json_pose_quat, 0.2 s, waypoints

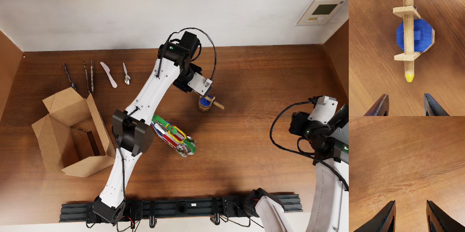R 279 -399 207, 67 -21 -71, -32 -95 -1, 30. L 449 -64 142, 9 -40 -91, -74 58 -33, 32. Camera 67 31 793, 36 -2 -93, -3 -100 0
{"right": {"position": [0.279, -0.399, 0.207], "rotation": [0.055, 0.913, -0.151, 0.374], "gripper": 0.030}, "left": {"position": [0.449, -0.064, 0.142], "rotation": [0.045, 0.408, -0.889, 0.205], "gripper": 0.032}}

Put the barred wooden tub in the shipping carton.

{"right": {"position": [0.281, -0.402, 0.206], "rotation": [0.059, 0.913, -0.154, 0.374]}, "left": {"position": [0.448, -0.064, 0.138], "rotation": [0.045, 0.408, -0.889, 0.203], "gripper": 0.034}}
